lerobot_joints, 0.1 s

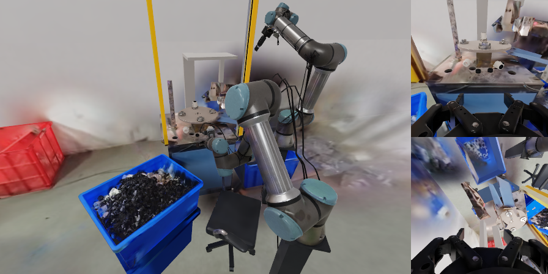R joints -141 -81 -71 -98 112 -48, 259 -721 1181, 49 -1 -87, 0 100 -1, 88. L joints 43 -50 123 -224 -104 -172, 505 -95 693, 40 -78 -47, -89 -46 1, 88. Camera 292 887 1325, 19 -84 -51, -98 -22 0
{"right_j1.pos": -141.3, "right_j2.pos": -80.9, "right_j3.pos": -71.3, "right_j4.pos": -97.9, "right_j5.pos": 111.8, "right_j6.pos": -47.6, "right_grip.pos": 100, "left_j1.pos": 43.2, "left_j2.pos": -50.4, "left_j3.pos": 123.2, "left_j4.pos": -223.7, "left_j5.pos": -104.1, "left_j6.pos": -172.5, "left_grip.pos": 100}

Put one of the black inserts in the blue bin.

{"right_j1.pos": -141.3, "right_j2.pos": -80.9, "right_j3.pos": -71.3, "right_j4.pos": -97.9, "right_j5.pos": 111.8, "right_j6.pos": -47.6, "right_grip.pos": 100, "left_j1.pos": 43.1, "left_j2.pos": -50.2, "left_j3.pos": 122.3, "left_j4.pos": -222.7, "left_j5.pos": -103.9, "left_j6.pos": -172.3, "left_grip.pos": 62}
